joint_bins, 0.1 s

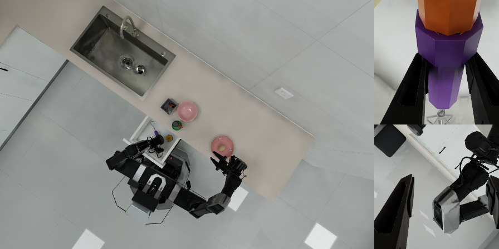R joints -4 122 -108 62 59 58, 396 -233 218, 22 84 -49, -73 -19 -66, 49. L joints -36 137 -40 -23 11 94, 296 174 -127, 31 0 -95, -77 58 -25, 25. Camera 422 -28 1478, 5 3 -100, 49 -87 0

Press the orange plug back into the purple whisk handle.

128 128 128 128 128 128 137 128 136 128 121 128 128 0
